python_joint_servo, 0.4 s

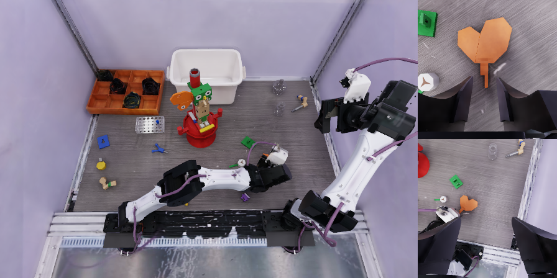R joints -36 75 106 -85 -33 -36, 241 -381 356, 73 15 -67, 20 -98 0, 86. L joints -79 137 107 -23 -34 -33, 194 -238 42, 65 -39 -65, -53 -85 -2, 39. Camera -171 7 968, 49 -1 -87, -1 -100 0
right.servo_j([-0.636, 1.300, 1.854, -1.487, -0.583, -0.630])
right.gripper.move(0.086)
left.servo_j([-1.373, 2.384, 1.874, -0.397, -0.589, -0.580])
left.gripper.move(0.039)

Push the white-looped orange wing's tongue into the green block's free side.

right.servo_j([-0.638, 1.303, 1.863, -1.490, -0.584, -0.631])
left.servo_j([-1.362, 2.452, 1.913, -0.360, -0.600, -0.545])
left.gripper.move(0.038)
